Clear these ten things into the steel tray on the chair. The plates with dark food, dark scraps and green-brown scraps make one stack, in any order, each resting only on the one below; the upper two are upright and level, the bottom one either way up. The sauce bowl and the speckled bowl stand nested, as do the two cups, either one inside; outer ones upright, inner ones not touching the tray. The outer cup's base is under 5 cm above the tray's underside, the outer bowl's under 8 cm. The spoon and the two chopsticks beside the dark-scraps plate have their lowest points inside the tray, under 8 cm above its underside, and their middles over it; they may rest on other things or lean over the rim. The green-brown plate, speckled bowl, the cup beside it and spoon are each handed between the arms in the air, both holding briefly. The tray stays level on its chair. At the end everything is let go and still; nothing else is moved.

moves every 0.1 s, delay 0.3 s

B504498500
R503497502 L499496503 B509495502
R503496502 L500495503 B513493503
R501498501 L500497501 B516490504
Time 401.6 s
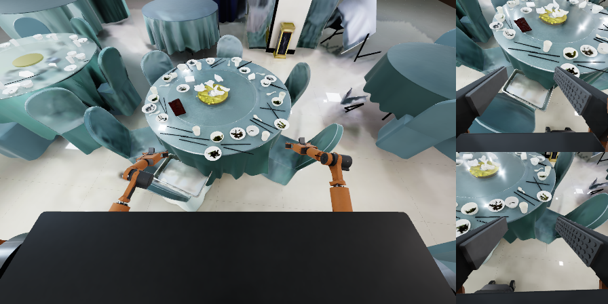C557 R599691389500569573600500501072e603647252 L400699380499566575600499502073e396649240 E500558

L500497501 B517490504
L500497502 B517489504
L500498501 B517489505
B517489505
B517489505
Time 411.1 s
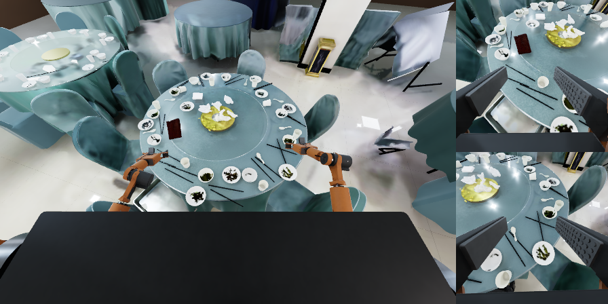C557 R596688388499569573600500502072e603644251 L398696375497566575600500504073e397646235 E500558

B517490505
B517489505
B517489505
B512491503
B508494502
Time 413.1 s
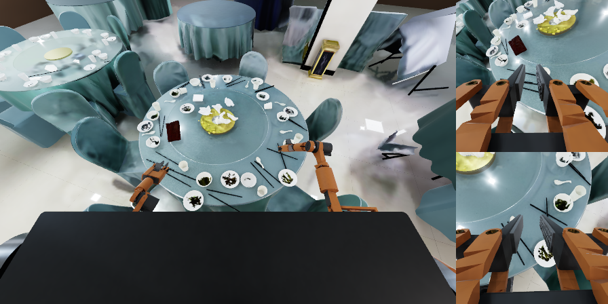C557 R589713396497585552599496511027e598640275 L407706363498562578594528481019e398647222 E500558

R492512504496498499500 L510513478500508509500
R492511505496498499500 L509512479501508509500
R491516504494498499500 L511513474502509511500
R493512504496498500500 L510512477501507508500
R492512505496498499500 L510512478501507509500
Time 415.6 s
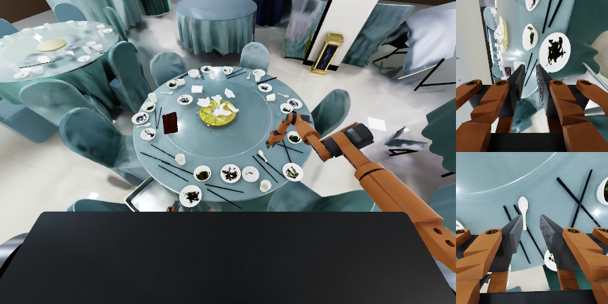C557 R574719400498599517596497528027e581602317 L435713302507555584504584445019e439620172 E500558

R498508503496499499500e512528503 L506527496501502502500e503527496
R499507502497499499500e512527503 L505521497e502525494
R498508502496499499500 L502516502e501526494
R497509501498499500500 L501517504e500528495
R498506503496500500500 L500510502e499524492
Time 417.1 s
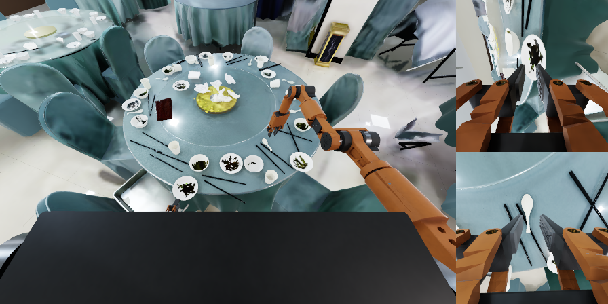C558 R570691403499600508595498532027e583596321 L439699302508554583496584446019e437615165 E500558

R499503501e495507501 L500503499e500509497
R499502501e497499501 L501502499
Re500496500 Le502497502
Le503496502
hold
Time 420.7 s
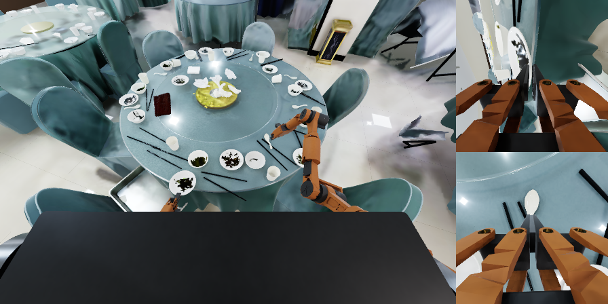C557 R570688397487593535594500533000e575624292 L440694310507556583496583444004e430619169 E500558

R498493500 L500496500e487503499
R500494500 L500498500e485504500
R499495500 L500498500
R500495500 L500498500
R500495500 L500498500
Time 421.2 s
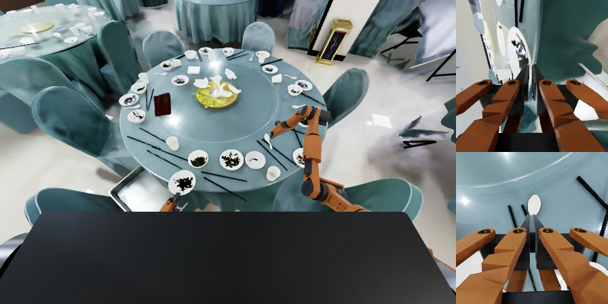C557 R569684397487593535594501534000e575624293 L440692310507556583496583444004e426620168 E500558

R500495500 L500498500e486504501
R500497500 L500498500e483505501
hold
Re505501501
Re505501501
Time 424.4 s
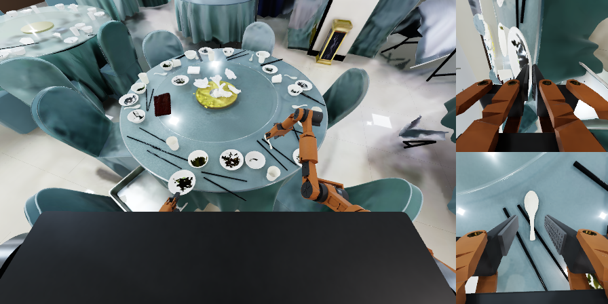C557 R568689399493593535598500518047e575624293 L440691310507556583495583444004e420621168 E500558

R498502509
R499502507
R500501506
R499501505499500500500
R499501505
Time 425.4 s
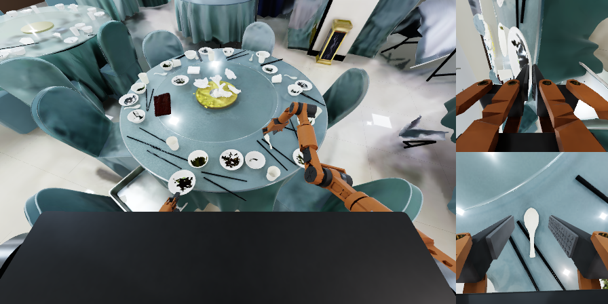C557 R567690408494594534598500518054e577616302 L440691310507556583495583444004e420621168 E500558

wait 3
R500512503499499500500
R499523505
R500520504
R500516501
R500510500
R500504500
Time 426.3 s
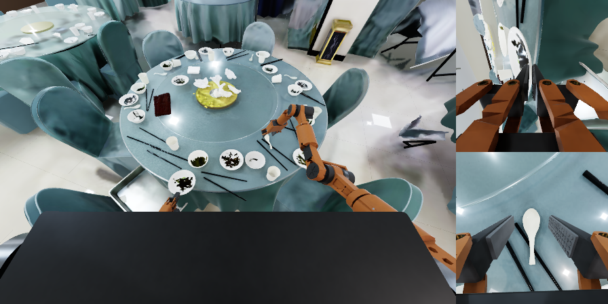C557 R566697409493594533598500519054e579614305 L440691310507556583495583444004e420621168 E500558

hold
hold
R500501500499499500467
R500501500499499500467
R500499501500500500478
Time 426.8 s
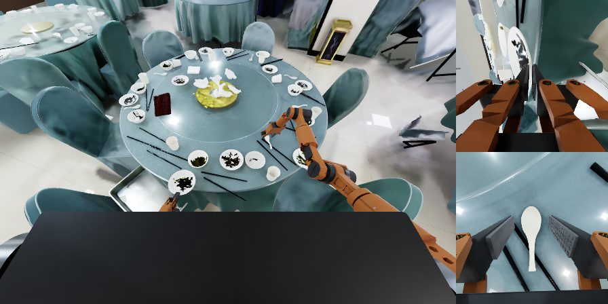C557 R566700409493594533598500519054e579613305 L440691310507556583495583444004e420621168 E500558

R500500500500500500490
R500501499500500500490
R500501500500500500490
hold
hold
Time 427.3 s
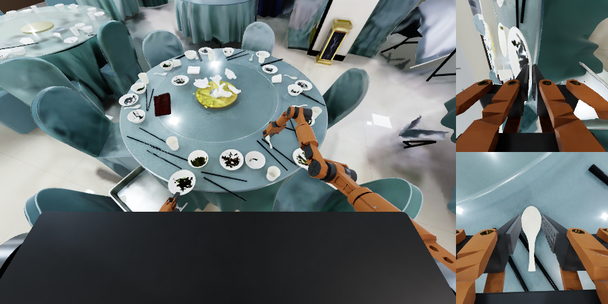C557 R567699410493594533598500519032e580613306 L440691310507556583495583444004e420621168 E500558

R500494500
R500488500
R500479500
R500472500
R499470500
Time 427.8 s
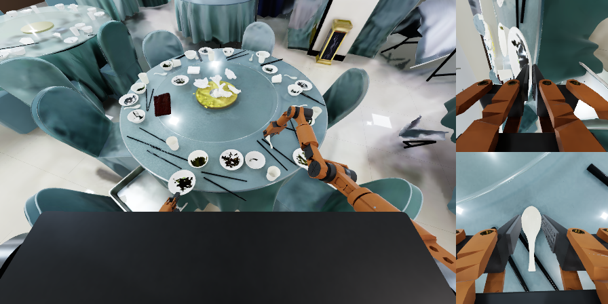C557 R568698410494594532598500518032e580613306 L440691310507556583495583444004e420621168 E500558

R499469500
R500483500
R500497500
hold
hold
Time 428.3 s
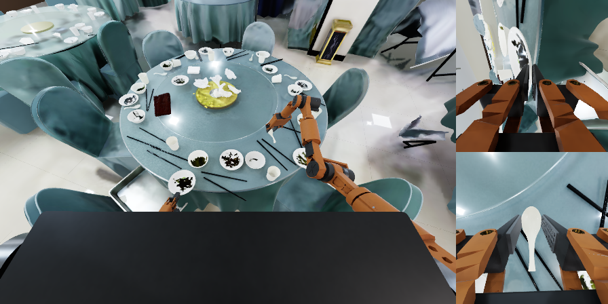C557 R568683410494594533598500518032e578613305 L440691310507556583495583444004e420621168 E500558

hold
R487497493499506503490 L485500504500495500496
R474494487498513506490 L471499507500490501496
R470495485498513506490 L467498507500488501496
R470495485498512505490 L467498507501488501496e505504506
R471496486498514506490 L467499508501488501496e495508507
R473496487498516508490 L467498508500489502496
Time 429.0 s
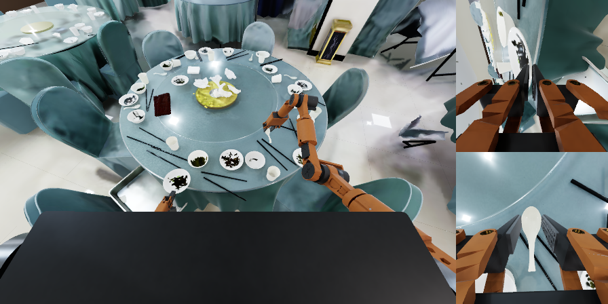C557 R561681407493594532600506505032e573613304 L433690311499556583500583444004e424621169 E500558

R474497487498517508490e490506491 L467498508500488501496
R475497487498516507490e492506492 L467498507500488501496e495511511
R475497487498515507490 L467499507500488501496e486514512
R474498487498516508490 L467500508501489502496
R473498487497516508490 L467502508501487501496
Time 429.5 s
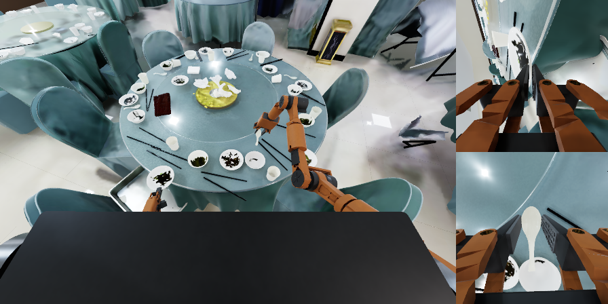C557 R547679399490594531595519474032e564616298 L414689315479555581512583446004e428624173 E500558

R473498487497517507490e492504492 L466505506500486501496e492515519
R474498488498517507490e495506491 L467507506500486501496e483518521
R475498489498515507490 L467509507501487502496
R475499488498516507490 L470512506501487501496
R474499488498516508490 L470514505500487501496e488516526
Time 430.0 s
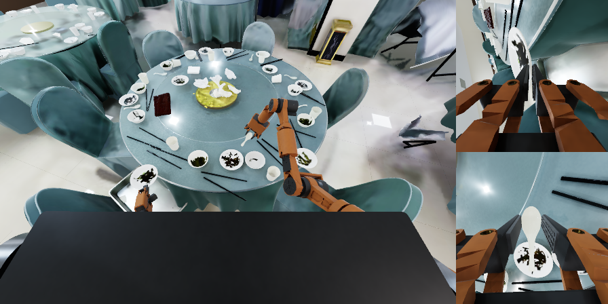C557 R532677392486594531577530444032e557617293 L395691319458554573523584451004e425631182 E500558

R472500486498516508490e496506490 L472518504498492500496e469516521
R470500486498517507490e498507491 L473521504497497499496
R471501486498515507490 L476523503497497498496
R470501486498515507490 L478525502497497498496e474507513
R470502486497516507490 L481527501498498497496e472506512
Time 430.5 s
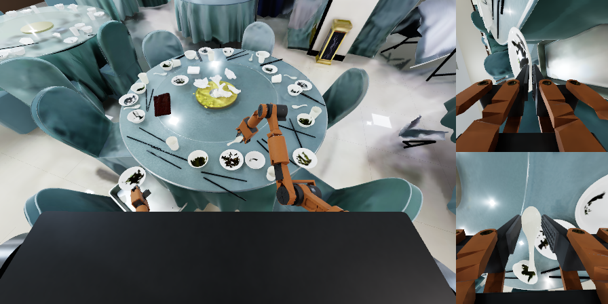C557 R517676385482593532550537421032e551619286 L380699321444555563532584456004e418638193 E500558

R470502486498516508490e496504491 L481528500498498498496
R483501493499509504490e508508499 L484530500498498498496
R496500498 L486530500497498498496
R502500501 L487530499497498498496
Re513505506 L488531499498498498496
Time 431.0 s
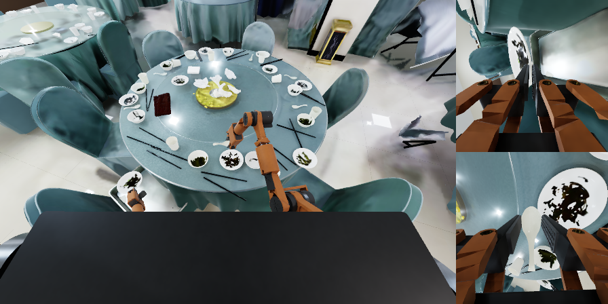C557 R501678377480592533519537409032e546620281 L368715321444560557539580454004e408642201 E500558

Re517506508 L488531499498498499496
R502500501 L488530500498498499496
L488530499498498498496
L488530499498498498496
Re520505511 L489531499497498498496
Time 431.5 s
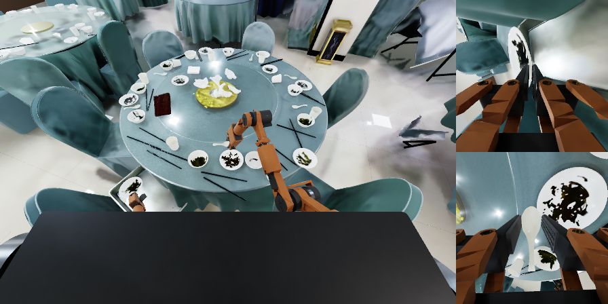C557 R502677378480592534519538409032e551622283 L363731320444565552543576452004e404643207 E500558

Re522505512 L490531500497498498496
R503501501 L491531500498498498496
L493532501
L496531501498500499496
Re517503510 L498526501
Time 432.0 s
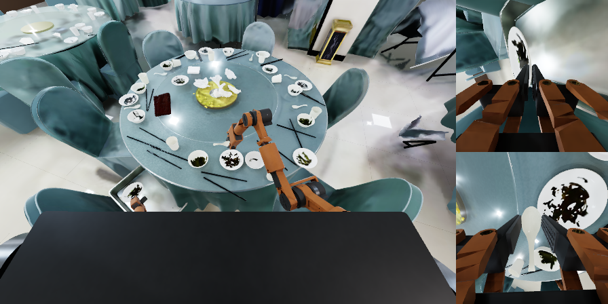C557 R503677378481592534519538409032e555623286 L357748319445569547549572450004e401645217 E500558

Re518502511 L499519501
R502501501 L500515502499500500496
L500513501
L499511501e493500512
Re514501508 L499509502500501499496e493500510
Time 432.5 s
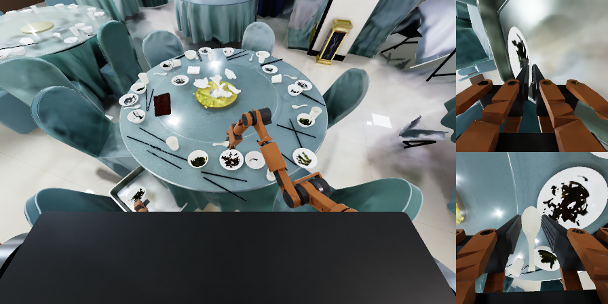C557 R502677378480592534519538409032e558623288 L355763319446572545551570449004e398646228 E500558

Re515501509 L499507501
L499506500
L499505500
L500503501
L500503501
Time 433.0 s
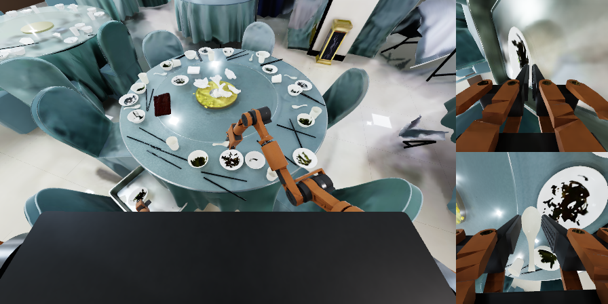C557 R502677378480592534519538409032e561623290 L355768319447572545551569449004e396646234 E500558

Re512500507 L499504500
Re513500508 L499505500
L500503500
hold
hold
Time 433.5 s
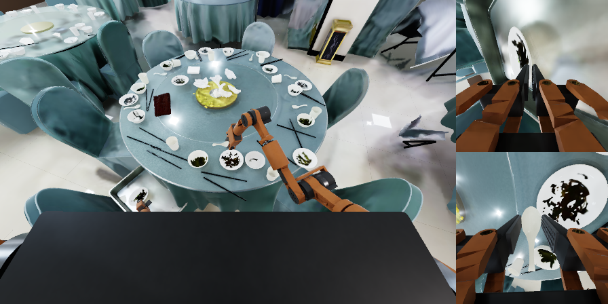C557 R502677378480592534519538409032e563623291 L355770320447572545551569449004e396646237 E500558

hold
hold
hold
hold
hold
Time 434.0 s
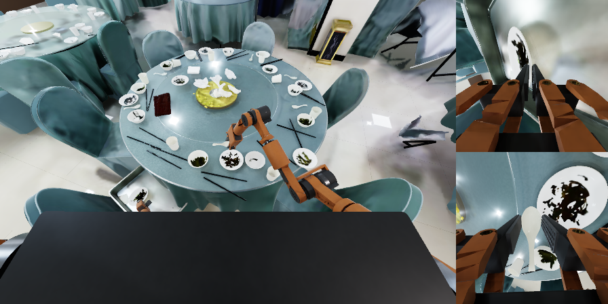C557 R502677378480592534519538409032e564623292 L355770320447572545551569449004e396646239 E500558

hold
L500502500500500500516
L501504500500500500516
L501504499499500500514
L501504500
L501505500
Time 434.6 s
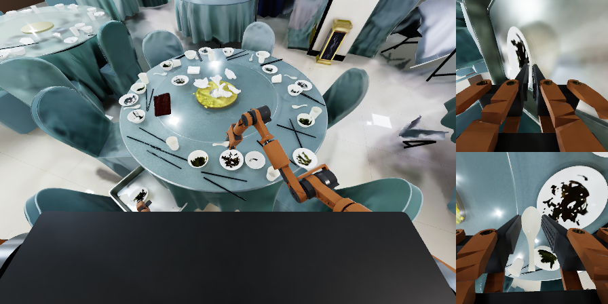C557 R502677378480592534519538409032e564623292 L355771319447572545551569449011e396646239 E500558

L501505500
L508500494
L515496488
L513479486
L510460489
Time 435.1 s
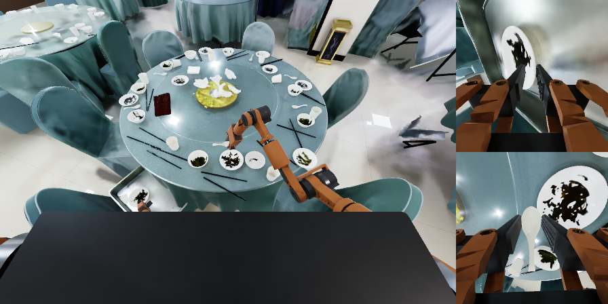C557 R502677378480592534519538409032e564623292 L356773319447572544551569448019e396646241 E500558

L508453493499498497519
L509451501497499495519
L510450508497500493513
L510451510496500492500e491497487
L511451511494500492500
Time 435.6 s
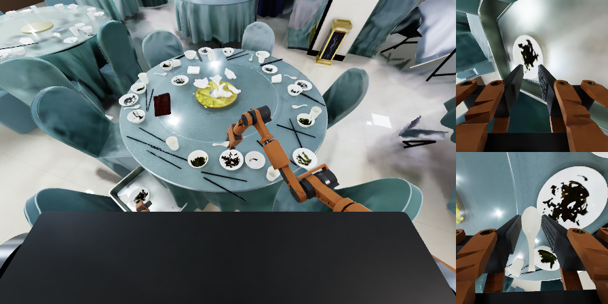C557 R502677378480592534519538409032e564623292 L362755316449574543550567445030e402646219 E500558

L511450513494501493500
L511450514495501493500
L511449514495501492500
L510449515495501492500
L510449515494502493500
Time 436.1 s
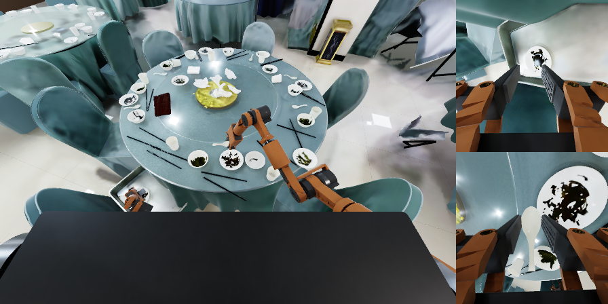C557 R502677378480592534519538409032e564623292 L367727322459584536557554438037e399645216 E500558

L511448515494502493500
L511448516495502493500
L510451516495502494500
L509454515495501494500
L505474509498500497500
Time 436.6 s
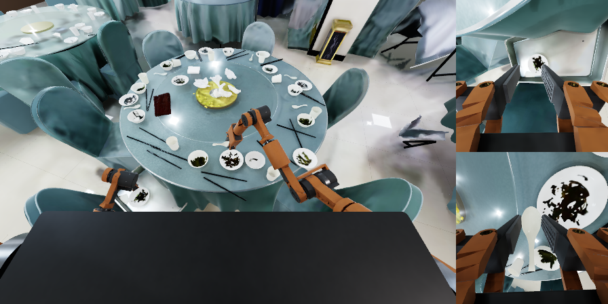C557 R502677378480592534519538409032e564623292 L374699329473593526561538430037e394646233 E500558

L501494504
hold
hold
hold
L521502512501505497500e506501505
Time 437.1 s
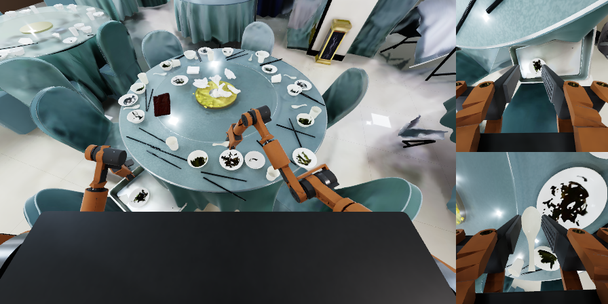C557 R502677378480592534519538409032e564623292 L376684335479595523562531428037e394644251 E500558

L580502542505516490500e524500519
L649492569511528483500e545498535
L601491544508519488500e531498523
L619475539509521487500e535493527
L682452547515532483500e553486540
L617463526510520489500e535490525
L588465510508515491500e527490519
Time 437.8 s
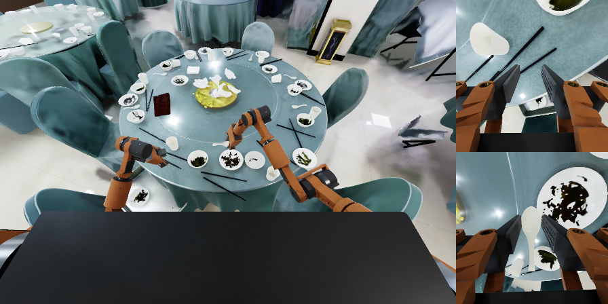C557 R502677378480592534519537409032e565623292 L433680359512592537539530413037e409643262 E500558

L587464507508515492500e525490517
L544480503504508496500e514494510
L506495501
hold
hold
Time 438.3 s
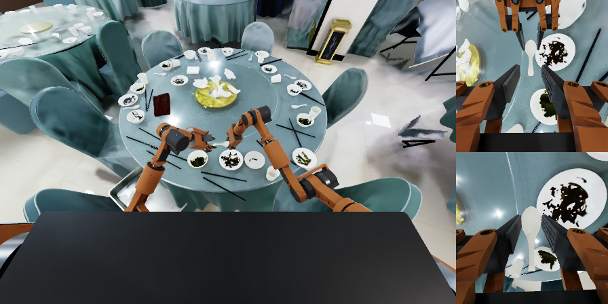C557 R502677378480592534519537409032e565623292 L485661368540581544517541410037e424638273 E500558

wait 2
L502512505
L504521508
L503518506e480500506
L504513506e477499510
L502511506
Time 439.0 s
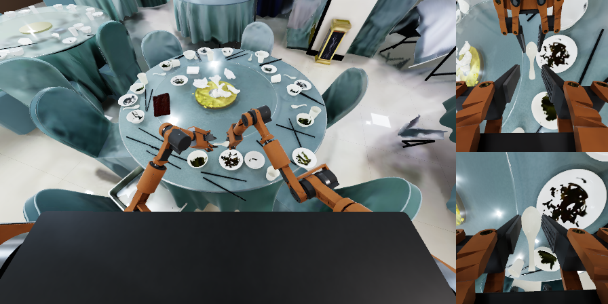C557 R502677378480592534519537409032e565623292 L486664369540580544516541410037e424638274 E500558

L503509505
L503506503e489498506
L502505502e486498508
L501505503
L502505503
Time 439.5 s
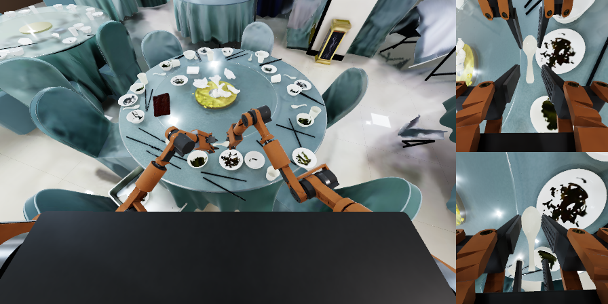C557 R502677378480592534519537409032e565623292 L487671372540581543516540410037e418638276 E500558

L502504503
L502504502e490498506
L502504502e488497507
L500503502
hold
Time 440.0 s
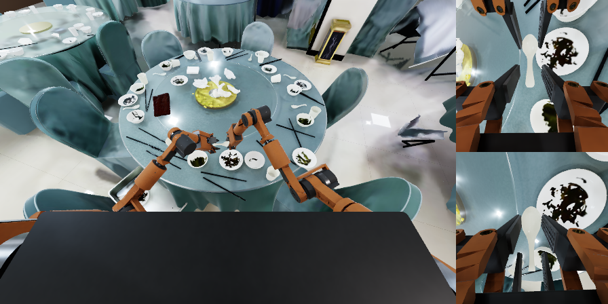C557 R502677378480592534519537409032e565623292 L489673373540581543516540410037e415637278 E500558

hold
L500500500500500500463
L500500500500500499463
L500501500500500499476
L500501500500500500489
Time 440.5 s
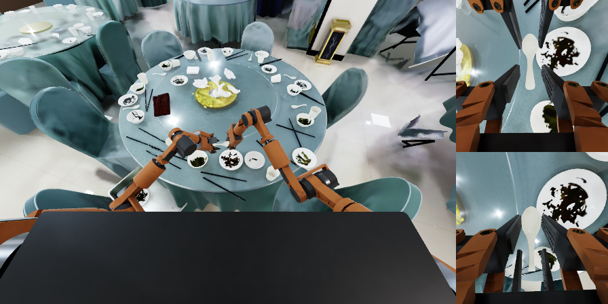C557 R502677378480592534519537409032e565623292 L489674374540581544516541410031e413636280 E500558

L500500500500500500489
L500500500500499500489
hold
hold
hold
hold
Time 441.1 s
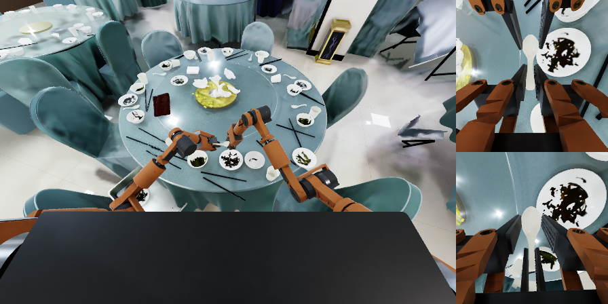C557 R502677378480592534518537409032e565623292 L489674374540581544516541410012e413636280 E500558

hold
hold
R500500500500500500520
R500500500500500500520
R500500500500500500516
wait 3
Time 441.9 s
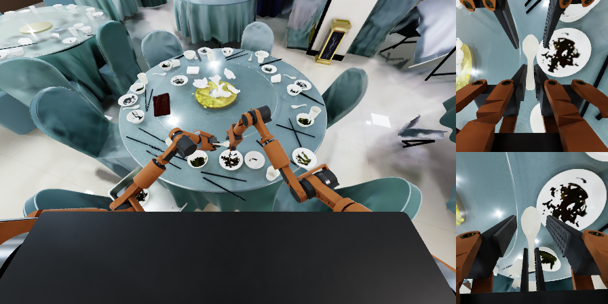C557 R502677378480592534519537409049e565623292 L489674374540581544517541410012e413636280 E500558

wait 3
R507488495500500500469
R514476490500500500469
R517474489501500500480
R511485494 Le493498505
R517494497e518504502 L486502497500492498490e490505491
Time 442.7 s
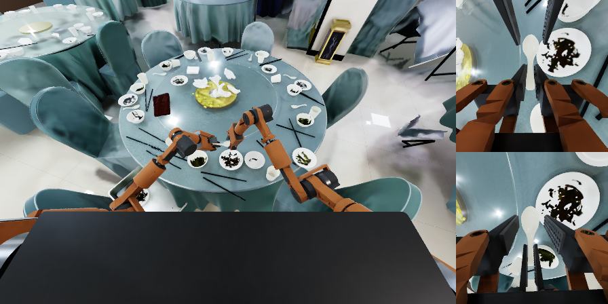C557 R505671376480592534519538409021e567624292 L489674374540581544517541410012e413637279 E500558

R528493496e526507501 L471503495500484496490
R535495496 L468505492499482496490
R534497496501500500500 L469505491499482496490
R534499495 L469506491500482496490
R534501494501500500500 L471505491500482496490
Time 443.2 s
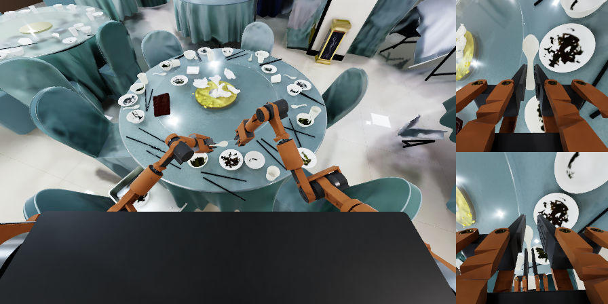C557 R515665373480592535519539410018e575626292 L482675372536579550532539414012e411639273 E500558

R534502494503501501500 L472505491500482496490e499508474
R534504494505501501500 L472504491500482495490e498507476
R534507493505500500500 L472504491500483496490
R533507493504500500500 L474504490500482496490
R533507492504501500500e522513474 L475504490500482495490
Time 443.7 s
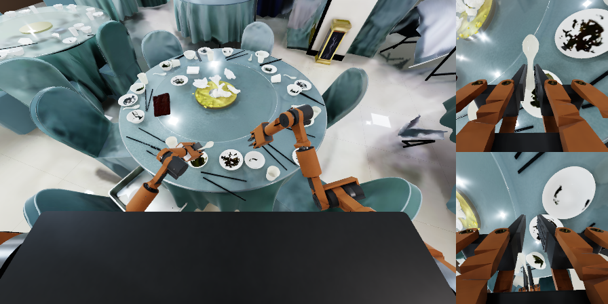C557 R533665371479590539518543411018e588632286 L465677368522577560564535431012e413645257 E500558

R533508492505501500500e521513472 L475504490500482495490e500503483
R532509492504500500500 L476504490500482496490e498502487
R533509492504500500500 L476504490500483497490
R533508492505501501500 L478504489500482495490
R533509492504500500500 L478503489500482495490e502501490
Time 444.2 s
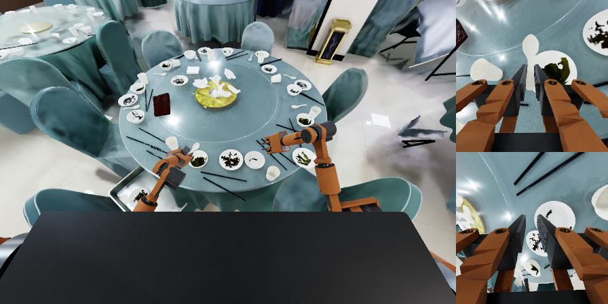C557 R551669367479586547518550416018e602639273 L449679363506576565587529459012e416647244 E500558

R533508492504500500500 L476504487500484496490e491502493
R533507492505501500500 L472504487500486497490
R530508492504501500500 L476504486500487497490
R525507493503500500500 L480503487500489497490
R520506495503500500500e510500479 L485503490500492497490e484502497
